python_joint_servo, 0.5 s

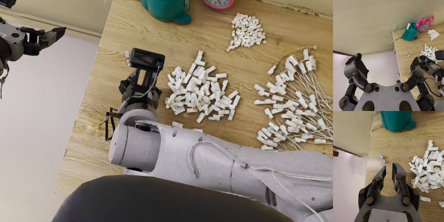R joints -23 -93 -22 -75 56 51 -45, 426 133 70, 74 22 -63, 8 -97 -24, 16. L joints 93 -69 -108 -129 58 -8 -66, 435 336 273, 80 -10 -59, -14 -99 -2, 121. Camera 188 11 1041, 17 4 -98, 25 -97 0
right.servo_j([-0.406, -1.625, -0.391, -1.300, 0.983, 0.897, -0.782])
right.gripper.move(0.016)
left.servo_j([1.628, -1.207, -1.880, -2.249, 1.019, -0.131, -1.145])
left.gripper.move(0.121)

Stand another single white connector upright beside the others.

right.servo_j([-0.435, -1.472, -0.196, -1.485, 1.337, 0.919, -0.951])
